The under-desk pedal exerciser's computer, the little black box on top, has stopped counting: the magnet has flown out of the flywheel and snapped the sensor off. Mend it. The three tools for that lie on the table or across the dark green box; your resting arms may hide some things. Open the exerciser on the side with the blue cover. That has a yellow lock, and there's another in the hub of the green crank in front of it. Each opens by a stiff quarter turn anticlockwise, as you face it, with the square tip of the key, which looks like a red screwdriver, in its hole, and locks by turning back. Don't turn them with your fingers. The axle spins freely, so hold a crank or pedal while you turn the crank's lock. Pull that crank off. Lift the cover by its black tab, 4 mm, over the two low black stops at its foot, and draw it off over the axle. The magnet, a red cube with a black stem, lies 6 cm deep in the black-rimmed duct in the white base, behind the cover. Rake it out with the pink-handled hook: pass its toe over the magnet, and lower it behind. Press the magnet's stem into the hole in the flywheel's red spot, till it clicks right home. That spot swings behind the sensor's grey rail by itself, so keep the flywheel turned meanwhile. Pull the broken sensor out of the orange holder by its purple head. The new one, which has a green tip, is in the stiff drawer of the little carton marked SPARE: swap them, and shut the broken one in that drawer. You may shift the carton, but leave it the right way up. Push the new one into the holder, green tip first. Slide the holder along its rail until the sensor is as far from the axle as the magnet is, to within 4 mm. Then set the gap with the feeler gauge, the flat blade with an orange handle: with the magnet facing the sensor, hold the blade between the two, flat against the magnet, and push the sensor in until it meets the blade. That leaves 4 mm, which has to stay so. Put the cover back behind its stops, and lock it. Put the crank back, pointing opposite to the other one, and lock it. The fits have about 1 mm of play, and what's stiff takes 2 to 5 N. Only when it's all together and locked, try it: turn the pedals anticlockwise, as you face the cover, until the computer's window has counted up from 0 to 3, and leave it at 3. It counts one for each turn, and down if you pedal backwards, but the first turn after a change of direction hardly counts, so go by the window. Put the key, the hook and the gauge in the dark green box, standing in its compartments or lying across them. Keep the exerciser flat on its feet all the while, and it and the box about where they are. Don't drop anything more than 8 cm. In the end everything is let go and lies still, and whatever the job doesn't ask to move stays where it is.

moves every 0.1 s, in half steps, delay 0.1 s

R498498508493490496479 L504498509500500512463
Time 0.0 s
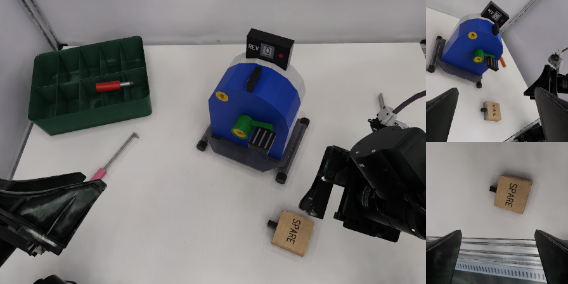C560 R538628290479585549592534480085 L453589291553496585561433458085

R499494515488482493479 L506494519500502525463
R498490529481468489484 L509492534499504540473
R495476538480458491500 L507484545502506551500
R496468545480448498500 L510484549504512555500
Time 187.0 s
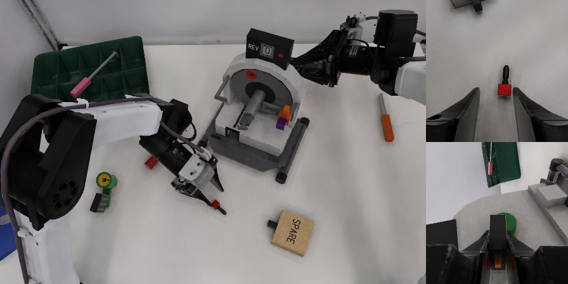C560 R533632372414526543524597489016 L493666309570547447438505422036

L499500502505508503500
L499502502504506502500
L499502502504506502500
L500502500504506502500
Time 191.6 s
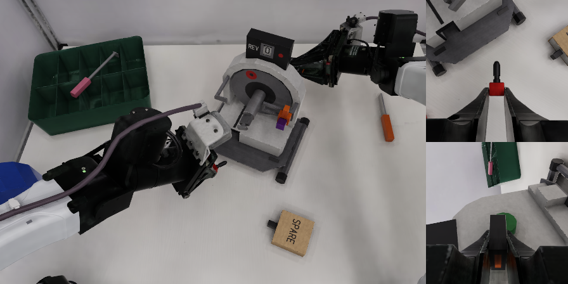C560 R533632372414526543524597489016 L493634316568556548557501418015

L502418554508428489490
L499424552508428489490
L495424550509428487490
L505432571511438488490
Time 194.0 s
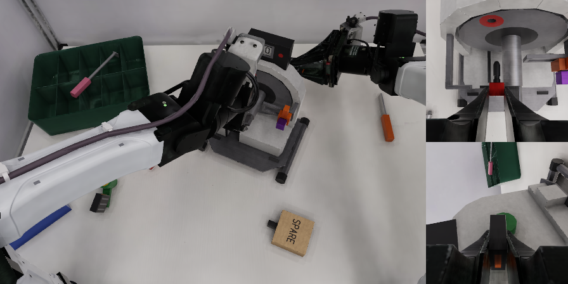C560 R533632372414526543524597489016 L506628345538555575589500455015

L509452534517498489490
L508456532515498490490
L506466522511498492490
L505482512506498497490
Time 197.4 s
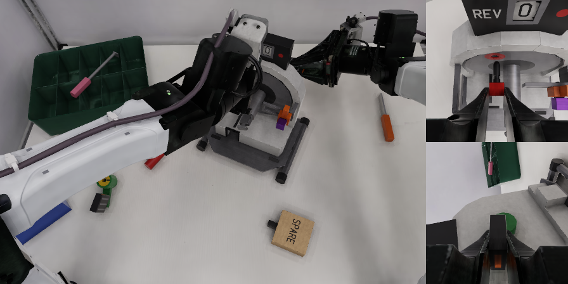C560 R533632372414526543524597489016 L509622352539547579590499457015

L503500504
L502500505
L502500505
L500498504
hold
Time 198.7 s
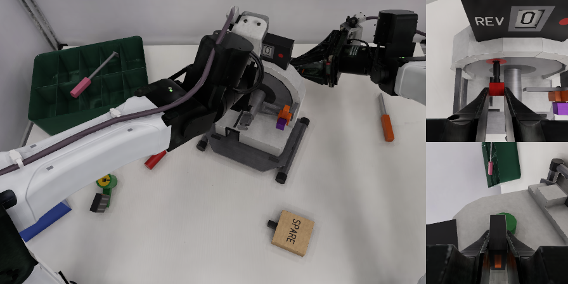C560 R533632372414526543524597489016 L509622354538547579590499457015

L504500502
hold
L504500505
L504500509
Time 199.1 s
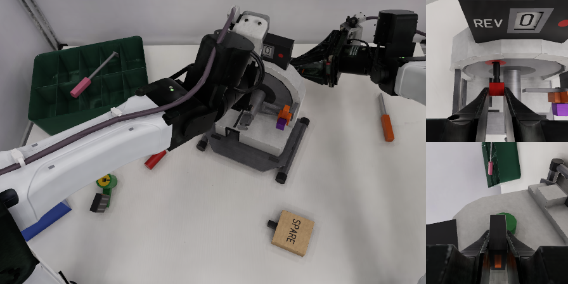C560 R533632372414526543524597489016 L510622354538547579590499457015

L505498512
L507498513
L509498512
L508498511
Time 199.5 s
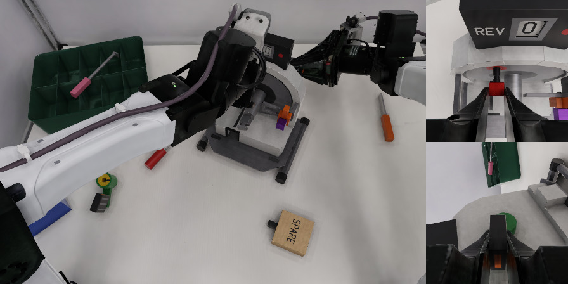C560 R533632372414526543524597489016 L510622356538548579590499457015

L509498512
L509498512
L509498512
L509498512
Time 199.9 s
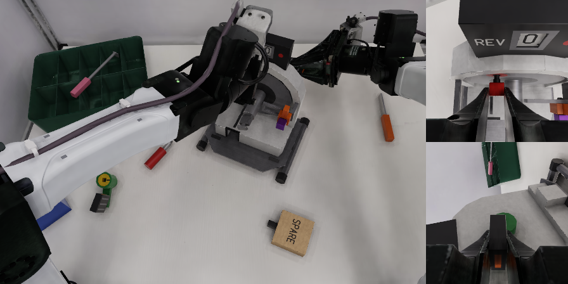C560 R533632372414526543524597489016 L511622358538548579591499458015

L509498512
L509498512
L509496512
L508496511
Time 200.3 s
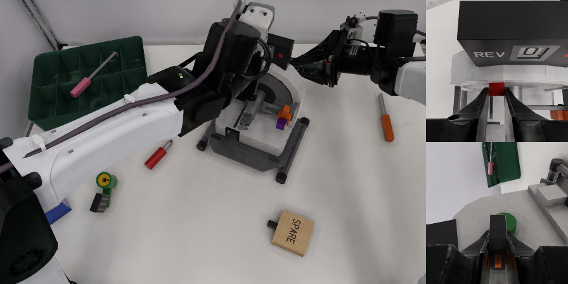C560 R533632372414526543524597489016 L512622359538548579590499457015

L509496509
L509496509
L509496509505502496490
L509496509505502496490
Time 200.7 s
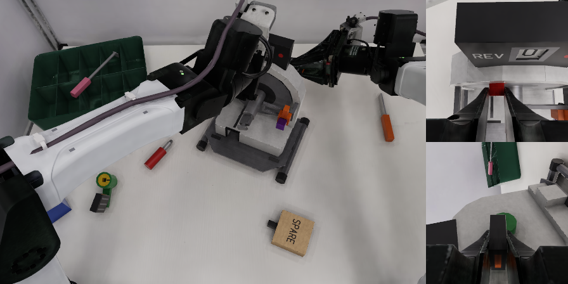C560 R533632372414526543524597489016 L512622359537549579590500457015

L509496509505502496490
L509496509503502495490
L509496509503500495490
L500500500500500500490
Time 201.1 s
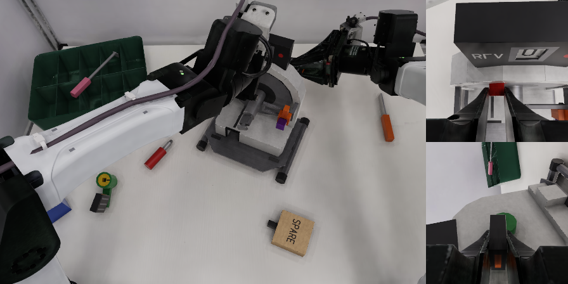C560 R533632372414526543524597489016 L512622359538549578590500457015

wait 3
L499500497
L498500495
L498500495
L498500495
L498500495500500500518
L498500495500500500518
L498500495500500500517
L496502495
L496502495
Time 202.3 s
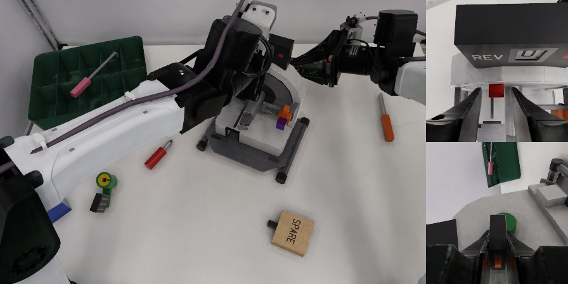C560 R533632372414526543524597489016 L512622359538549579590500457032

L496502495
L496502495
L486490472
L475480450
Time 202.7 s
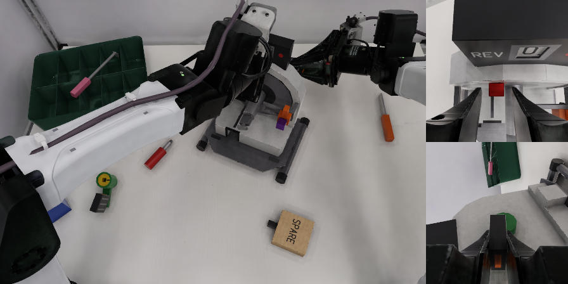C560 R533632372414526543524597489016 L511623359537550578590501457032

L466470424
L465452415
L472452418
R497492501500500500514 L466470420
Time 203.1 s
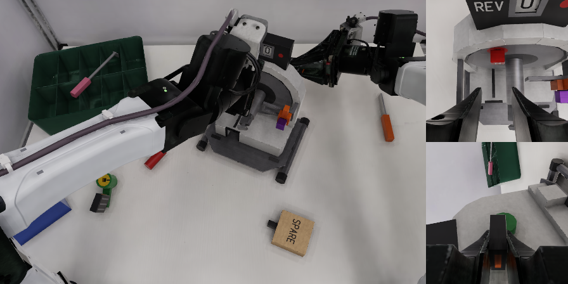C560 R533632372414526543524597489016 L507619348540549578589500454032

R495486502 L459492421497494501500
R491478504 L451506414494494503500
R498476504494502503490 L460504435495494504500
R505476503493502505489 L468508433495500504505
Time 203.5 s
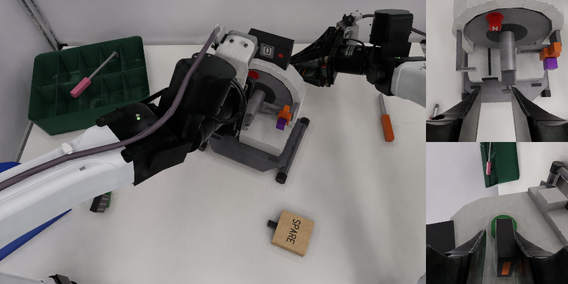C560 R531632372414526543526596493027 L502618336541549577588500453032

R506478501490502506491 L472518430496508507505
R509478500490502506500 L475534425495512509500
R509478500490502506500 L498536437494524511500
R507478499490502506500 L524534456496536511500
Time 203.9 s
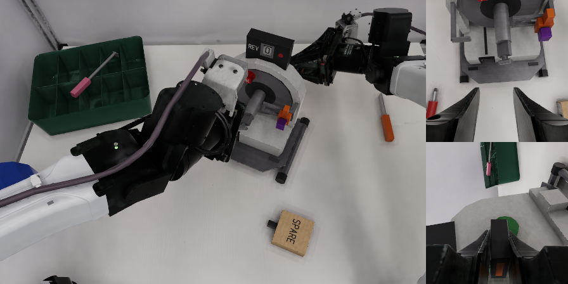C560 R531631372414526543526596493019 L498620326544550575586501449036

R506478501490502506500 L546538470496548511500
R507482499491502504500 L557546472498556512500
R505486498494502503500 L561550472499560511500
R505488498495500504500 L561550472501560510500
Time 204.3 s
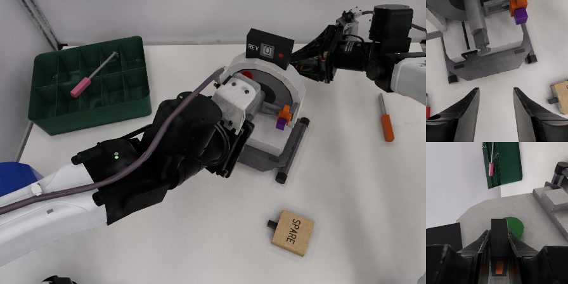C560 R531630373414526543525596491018 L504625321557553562572503431036

R505490498 L558544473503562506500
R504490497 L558538473504562505500
R486480504499500502488 L557536472506562501500
R469470510499498502488 L554534468507562499500
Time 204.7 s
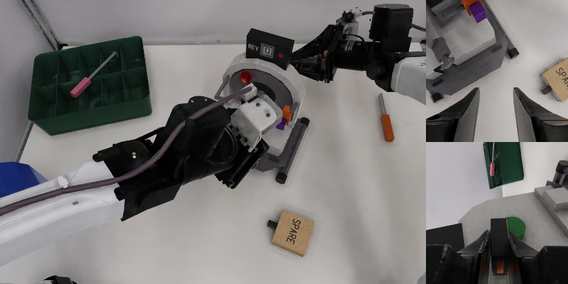C560 R531629373414526543524596488017 L512631317570555545551505414036

R454468521502498501491 L551534464508564498500
R446472528502500501491 L550530463509564496500
R443488528501500503504 L546528461511564492500
R442502530 L543528460512562491500
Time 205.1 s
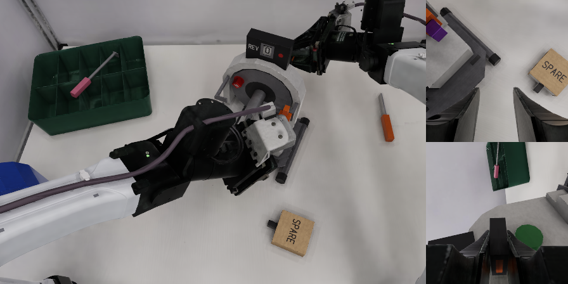C560 R524625376414527544524596488017 L518635313581553526526508404036

R455508523 L539526458513562489500
R470514518 L537522457512562486500
R483514511 L534520455513562484500
R486514508 L530518453512562482500
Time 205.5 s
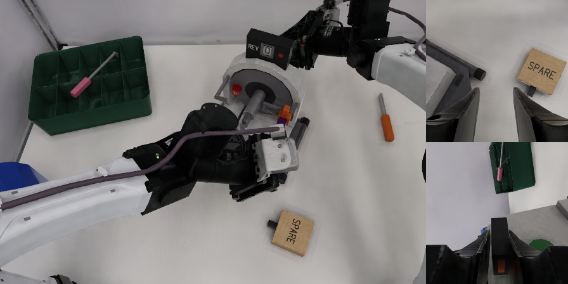C560 R520624378414526544524596488020 L523638307588547507501513401036

R486516508 L527518451513562480500
R486514508 L523518449512562479500
R486516508 L517542452506554485500
R489516508 L512568454498548492500
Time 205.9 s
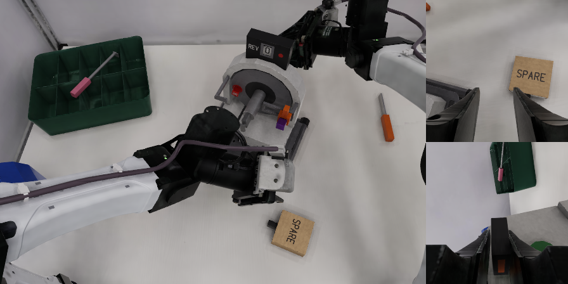C560 R520624378414526544523597488020 L526640302591540486477520405036

R492516507 L505576462492538498500
R492514507 L498588470487528507500
R492516507 L495588477484518509500
R492516507 L494572481485512510500
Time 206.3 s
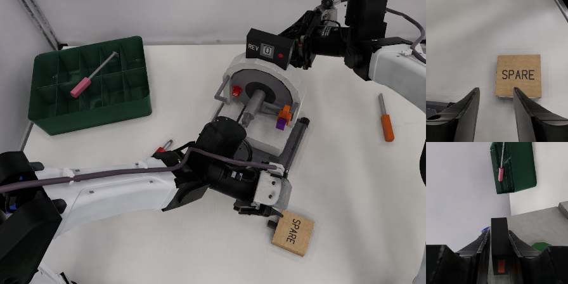C560 R519624379414526543523597488020 L527652298587541474465516408036

R479528514 L495552484487510507500
R469540519 L496528486491508504500
R466556520 L497512489493508501500
R471570520 L497510489493506501500
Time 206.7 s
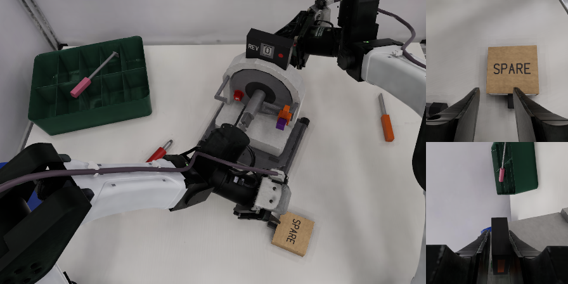C560 R514627381413524542522597491020 L526657298586542471463513408036

R485580515 L497510489493506501500
R500582513 L497510489493506501500
R514580508 L496510491492506502500
R525582500 L497508494495504502500
